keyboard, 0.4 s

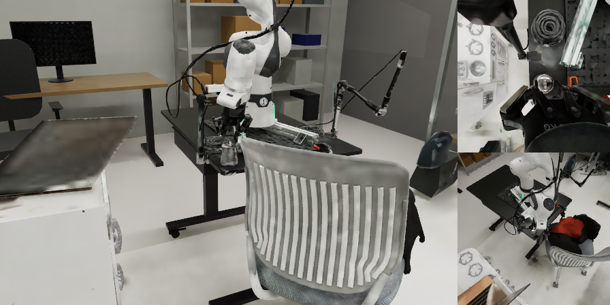R 4 416 1253, -12 95 29, 93 1 36, 44. Camera 639, 0 35 94, 100 0 0

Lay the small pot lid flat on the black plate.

> f1 x1
